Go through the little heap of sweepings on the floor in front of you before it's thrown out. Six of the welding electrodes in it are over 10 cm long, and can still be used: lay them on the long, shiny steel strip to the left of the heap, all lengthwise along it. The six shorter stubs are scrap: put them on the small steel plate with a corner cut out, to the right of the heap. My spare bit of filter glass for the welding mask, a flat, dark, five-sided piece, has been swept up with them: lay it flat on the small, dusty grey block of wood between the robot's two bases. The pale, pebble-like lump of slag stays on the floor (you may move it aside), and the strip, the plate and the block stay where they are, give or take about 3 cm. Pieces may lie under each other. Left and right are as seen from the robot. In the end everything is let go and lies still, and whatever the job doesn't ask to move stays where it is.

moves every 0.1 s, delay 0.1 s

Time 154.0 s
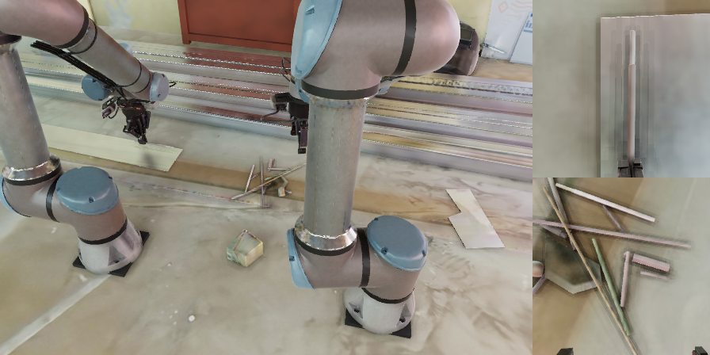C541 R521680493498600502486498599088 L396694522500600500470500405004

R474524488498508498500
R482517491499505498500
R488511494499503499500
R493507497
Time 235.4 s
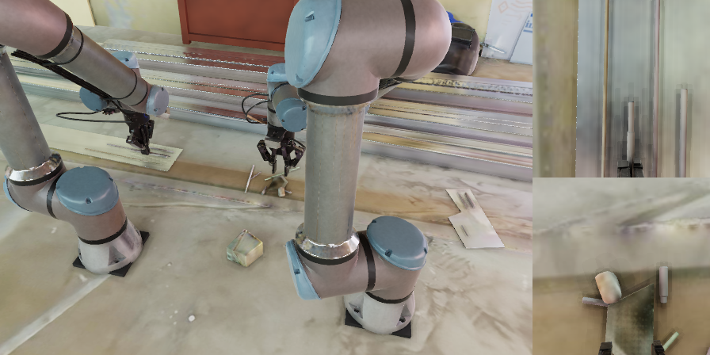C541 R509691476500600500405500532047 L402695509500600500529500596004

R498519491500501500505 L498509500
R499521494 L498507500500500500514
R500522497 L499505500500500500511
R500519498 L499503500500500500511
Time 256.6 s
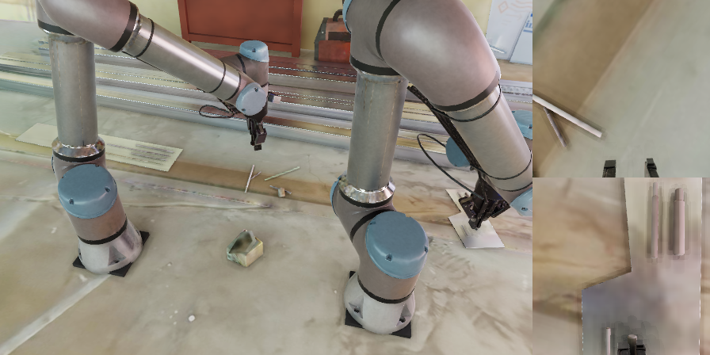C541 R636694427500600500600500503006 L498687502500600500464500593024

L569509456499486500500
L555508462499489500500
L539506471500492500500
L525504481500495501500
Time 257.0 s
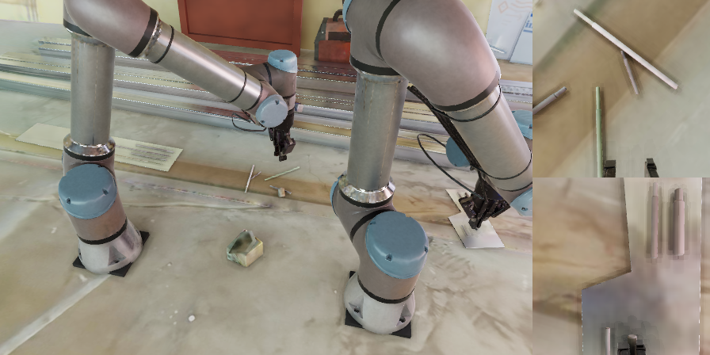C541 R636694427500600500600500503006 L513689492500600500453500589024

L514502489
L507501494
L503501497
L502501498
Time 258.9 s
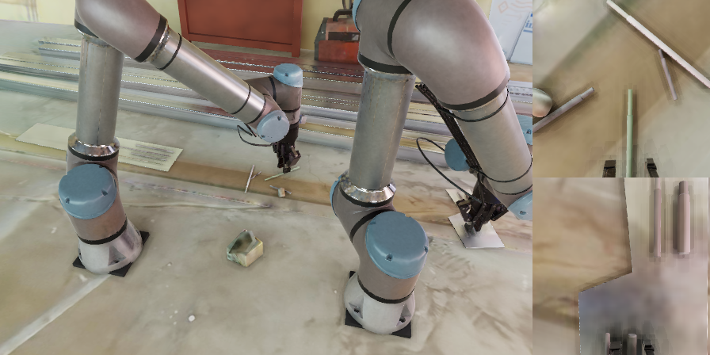C541 R636697427500600500600500503015 L513696488499600500451500587024

R500489500 L499510499
R500484500 L500507499
R498483504500499500509 L499504499
R495483508500498500509 L499502499
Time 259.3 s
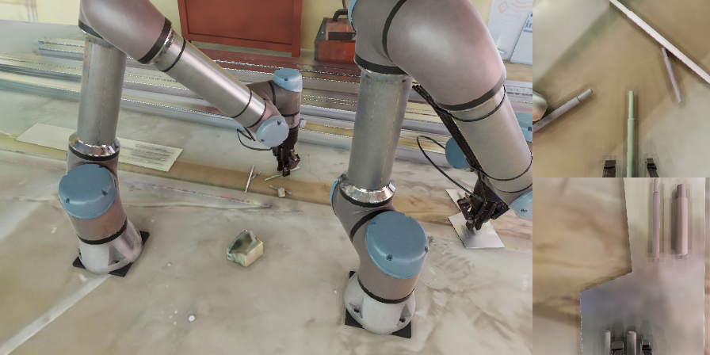C541 R636695427500600500600500503015 L513699487499600500451500587024

R493484512500497500509 L499501500500500499476
R491485515500496500509 L500501500500500499476
R490485516500495500505 L500501500500500499476
R490486517500495500500
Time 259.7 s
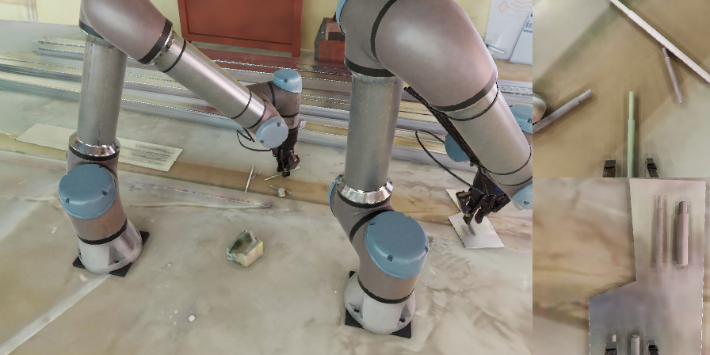C541 R634691430500600500600500505024 L513699487500600500451500587016

R489486517500495500500 L500500500500500500484
R489486516500495500500
R491489513500497500500
R492490512500497500500
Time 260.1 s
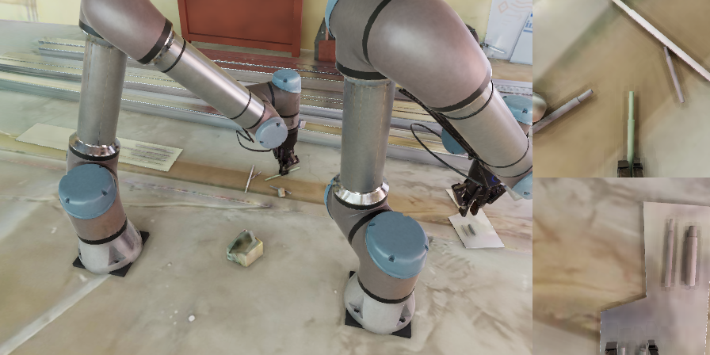C541 R631688434500600500600500509024 L513699487500600500451500587004

R492490511500497500500
R493491510
R492490511500497500500 L500497500
R491489513500496500500 L500494500
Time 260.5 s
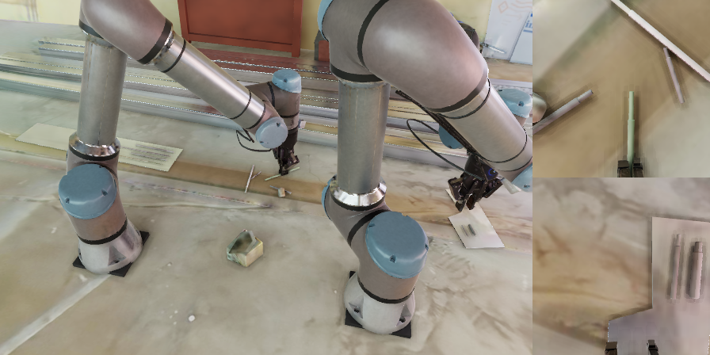C541 R630686437499600500599501511024 L513699487500600500451500587004

R489487514500496500500 L500488500
R488486515500495500500 L501482501
R487486515500495499500 L501478501
R487486515500495499500 L501476501
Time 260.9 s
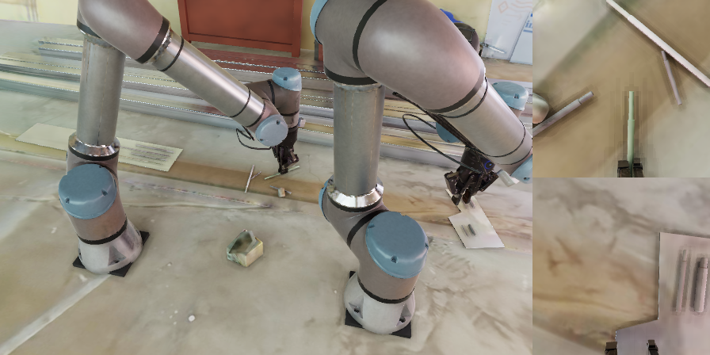C541 R627683440499600500599501515024 L513696487500600500451500587004

R490489511500497500500 L501481501
R493492508 L501486501
R496495504 L501492501
R498497502 L501495501
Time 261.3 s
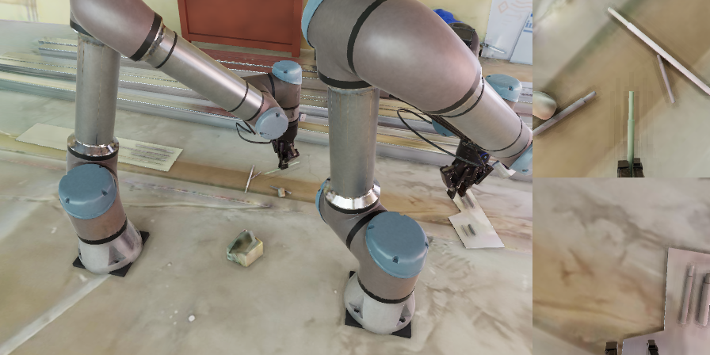C541 R625681443500600499598500518024 L513692487500600500451500587004

R499499501 L501497501
hold
hold
hold
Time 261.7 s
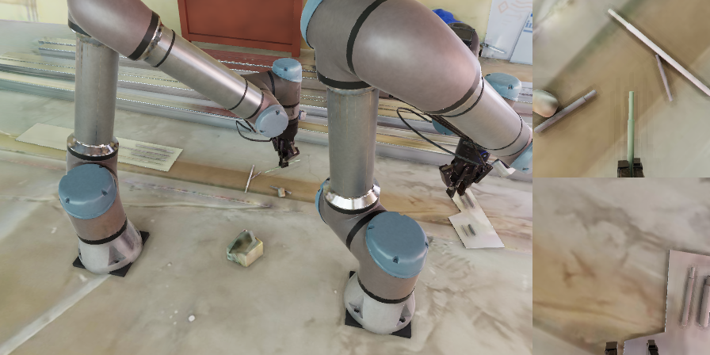C541 R625680443499600499598501518024 L513691487500600500451500587004

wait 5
L499502499
hold
hold
hold
hold
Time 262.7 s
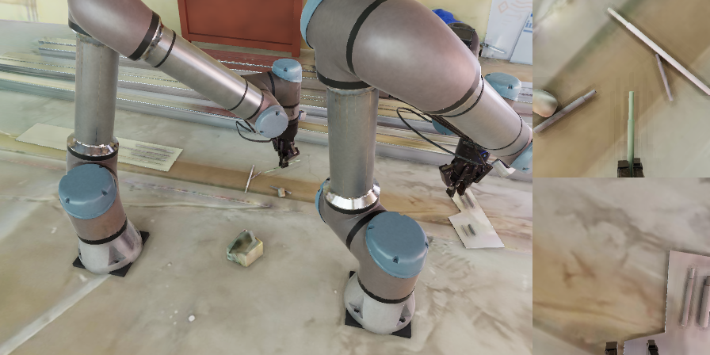C541 R625680443500600500598500518024 L513692487500600500451500587004

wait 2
L497499504500498500496
L486499516500492500496
L469500533500482500496
L445500553500470500496
L421500571500458500496
L395500584500447500496
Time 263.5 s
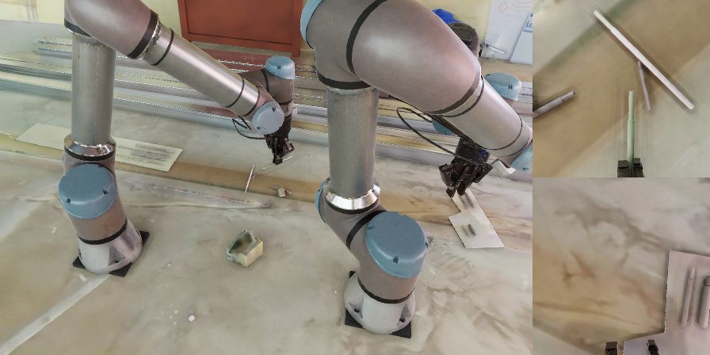C541 R625680443500600500598500518024 L504692496499600500437500578004

L412499567500456499496
L393500569500449499496
L373500567500443499496
L395500553500453500496
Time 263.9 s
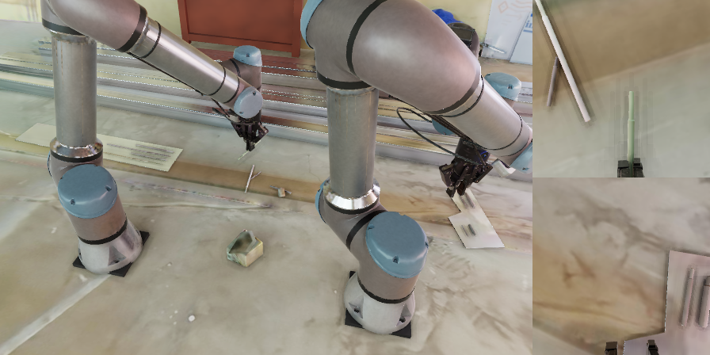C541 R625680443500600500598500518024 L480692515500600500411500545004

L373500551500445500496
L405500535500459500496
L381500533500449500496
L359501526501440500496
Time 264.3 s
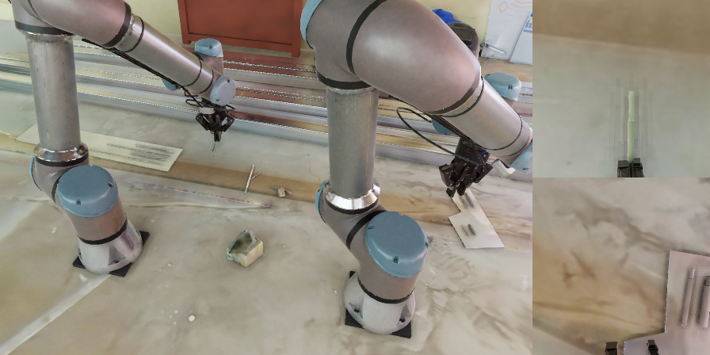C541 R625680443500600500598501518024 L453693526500600500400500506004

L383500519501450500496
L366501510501443500496
L358501499500439500496
L386501496500451500496
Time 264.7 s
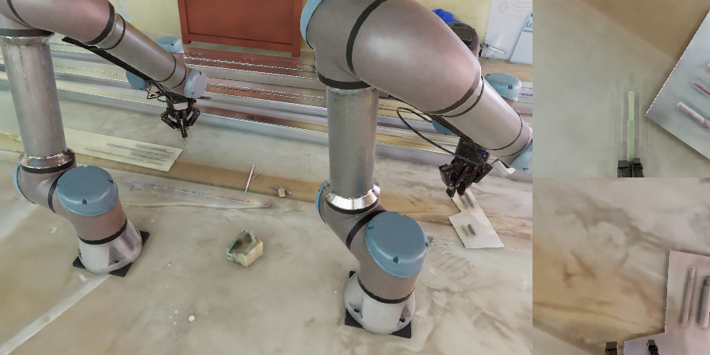C541 R625680443500600500598501518024 L422693531500600500408500460004

L379501487500448500496
L380501478500447500496
L380501470500446500496
L388501465500448500496
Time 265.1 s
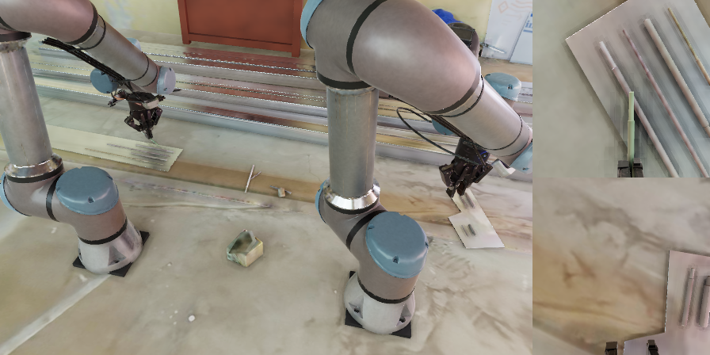C541 R625680443500600500598501518024 L392694528500600499435499424004

L406501466501455500496
L430500472501466500496
L455500480501478500496
L474499488500488500496
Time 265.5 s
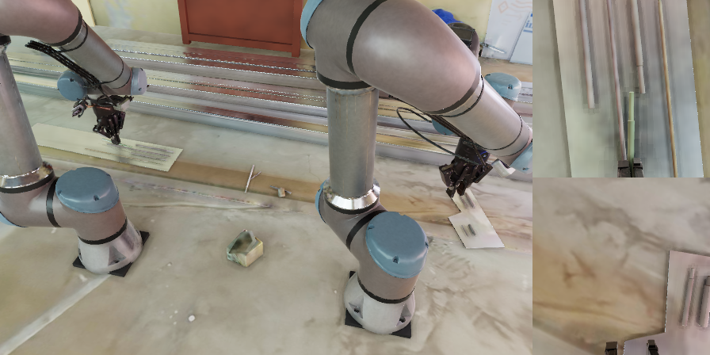C541 R625680443500600500598501518024 L371694521500600500465499406004

L487499494500494500496
L494499497
L497499499
L498499499
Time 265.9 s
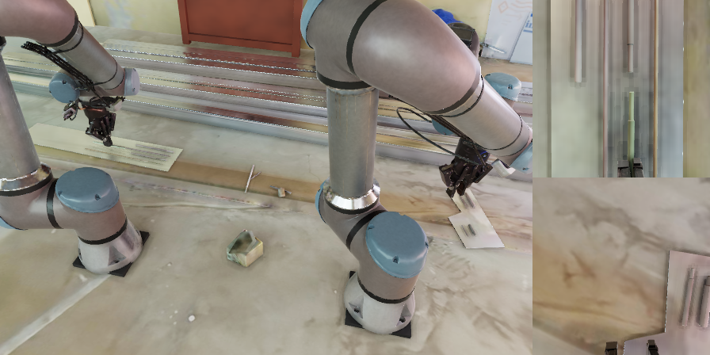C541 R625680443499600500598501518024 L368694519500600500470499405004

hold
hold
hold
hold
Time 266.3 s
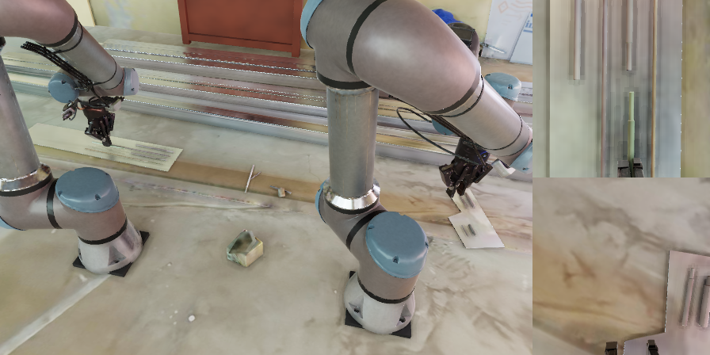C541 R625680443499600500598501518024 L367694519500600500470499405004

hold
R498500503500499499500
R491500511500496499500
R479502523500492500500
R463503537500488500500
R446505550500483500500
R428505560501479500500
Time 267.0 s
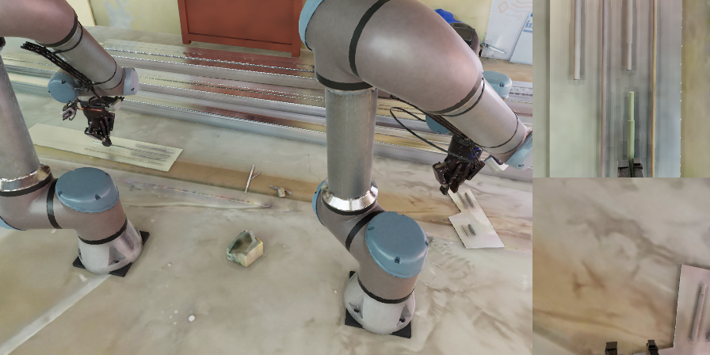C541 R619681449500600499597501525024 L367694519500600500470499405004

R409506566501475500500
R391508567501472500500
R411506551501477500500
R399507546500476500500
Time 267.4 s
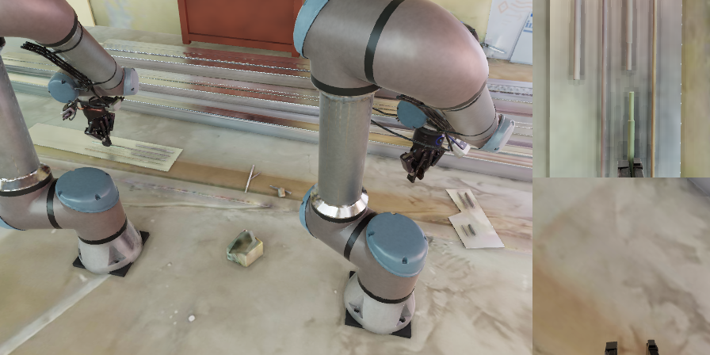C541 R597683464500600500590501544024 L367694519500600500470499405004

R387508540500474500500
R368509535500471499500
R392507525500477499500
R384508516501475499500
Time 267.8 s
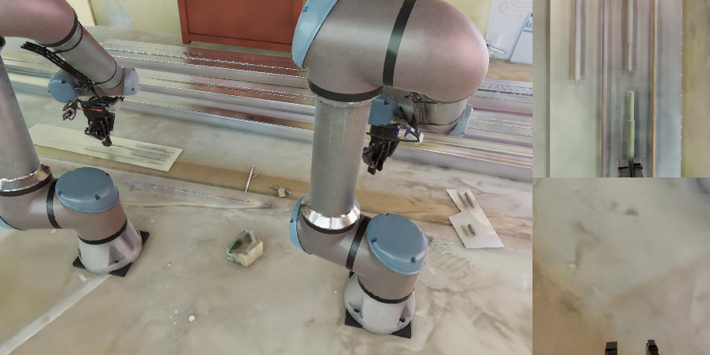C541 R570685474500600499578501562024 L367694519500600500470500405004

R379508506501475500500
R370509497501473500500
R397507494500479500500
R399507487500479500500
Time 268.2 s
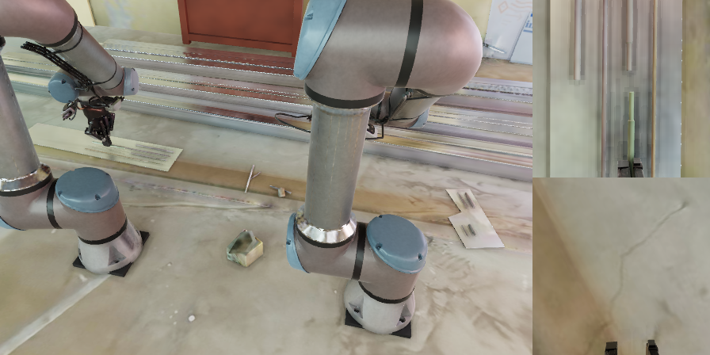C541 R542687476500600500564500577024 L367694519500600500470500405004

R405507481500480500500
R409507477500481500500
R420506477500483500500
R438505480501487500500
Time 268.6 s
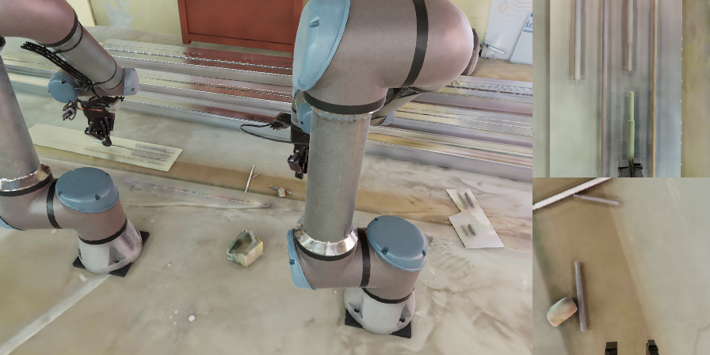C541 R520689471500600499551500586024 L367694519500600500470500405004

R459503487501491500500
R476501492501495500500
R487500496
R494500499
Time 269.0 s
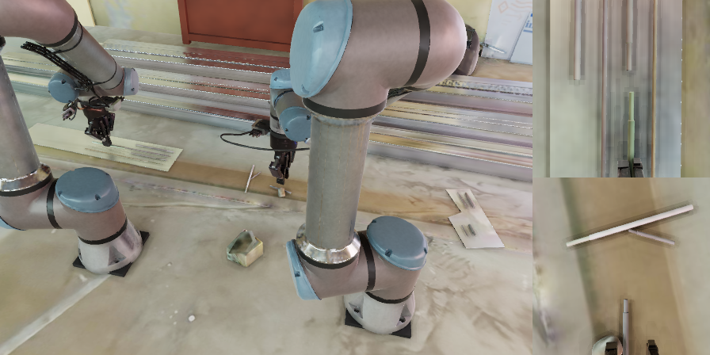C541 R511690468500600500545500589024 L367694519500600500470500405004

R497499500
R498500501
hold
hold
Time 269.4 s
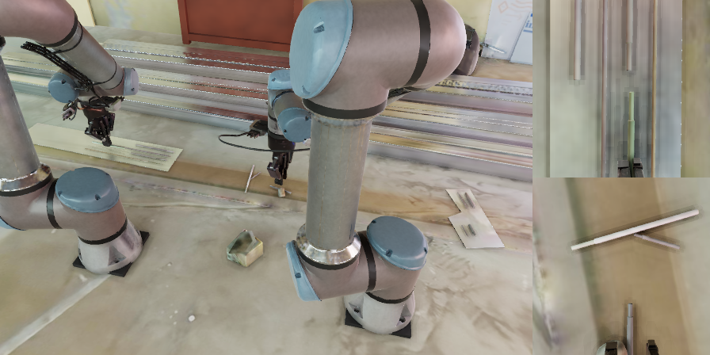C541 R510690468500600500544500590024 L367694519500600500470500405004

hold
hold
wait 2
R496502502500500500488 L499503501
R491504504500500500488 L497506501
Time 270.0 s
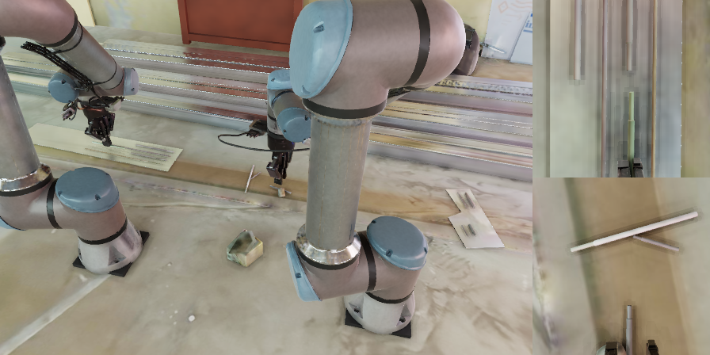C541 R510690468500600500544500590024 L367694519500600500470500405004

R488508506500500500488 L497509501
R486511506 L496510501
R489514505500500500494 L497510501
R492517503 L498509500
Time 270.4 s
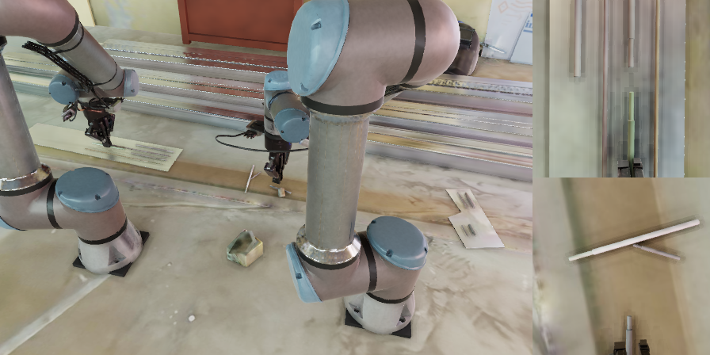C541 R507692470500600500544500590012 L367696520500600500470500405004

R495519502 L499507499500500500514
R498521501 L499505499500500500510
R500519499 L500503499500500500510
R501516498 L500502499500500500510
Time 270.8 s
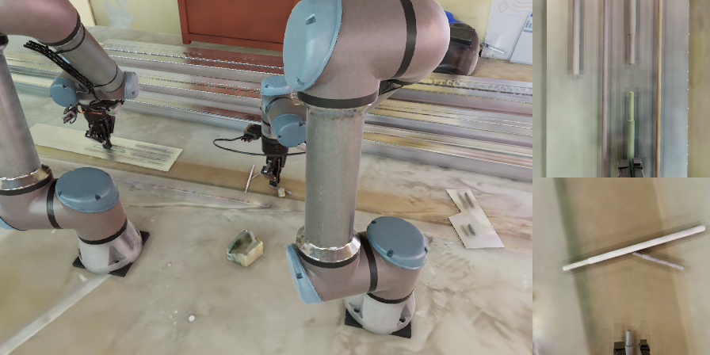C541 R506696470500600501544499590012 L366697520500600500470500405008

R503511497 L500498499500500500507
R504507496 L500494499
R504505497 L500489499
R503503497 L500484499
